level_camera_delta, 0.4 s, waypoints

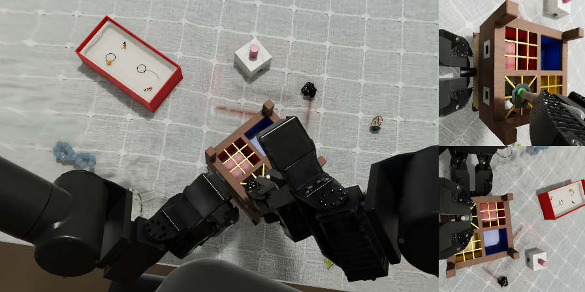R 71 714 142, -28 87 42, 84 0 55, 9. L 5 837 126, 47 79 40, 64 0 -77, 15. Camera 867, 0 97 26, 100 0 0

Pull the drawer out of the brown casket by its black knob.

R502506500499500499491 L501499500500500500485
